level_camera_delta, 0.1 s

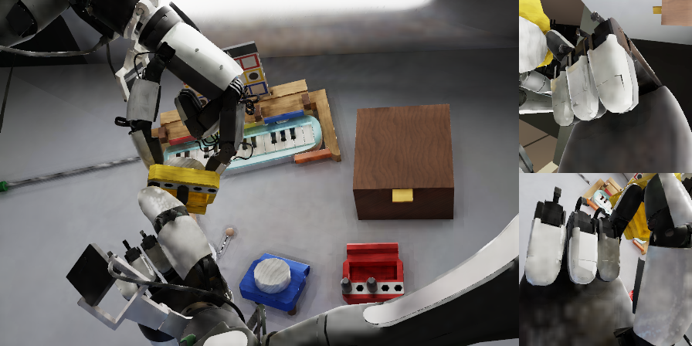R -220 479 362, 12 -28 95, 42 -85 -31, 9, tips 40 90 66, 42 56 72, 22 76 5, 36 77 -8, 48 76 -26. L -196 497 415, -8 21 -97, 90 44 2, 42, tips 37 -100 66, 37 -32 69, 23 -70 6, 37 -68 -8, 51 -65 -21. Camera 719, -18 77 61, 98 22 0

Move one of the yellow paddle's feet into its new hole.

R496504487498498501491t500500500 L499501501501501501458
